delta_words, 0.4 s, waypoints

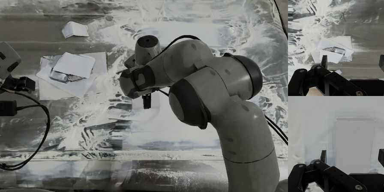R 6 1128 906, -2 100 9, 7 9 -99, 87. L -374 794 668, 2 89 46, -100 2 1, 87. Camera 1179, 0 77 63, 100 0 0

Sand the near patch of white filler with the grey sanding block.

R right 2 up 56 near 6 tipaway 0 open 1
